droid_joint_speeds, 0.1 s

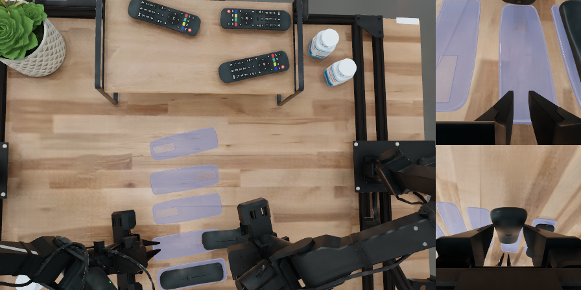R joints 29 100 67 -41 11 15, -148 -120 82, 4 33 -94, -98 -19 -11, 42. L joints -35 108 43 18 -30 -31, -171 78 29, 6 -76 -64, -99 -11 4, 11. Camera -1 3 851, 8 -9 -99, -1 -100 9

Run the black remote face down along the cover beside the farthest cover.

[-0.01, -0.03, -0.06, 0.06, -0.10, 0.08, 1.00, 0.00, 0.08, 0.01, 0.06, 0.00, 0.00, 0.87]
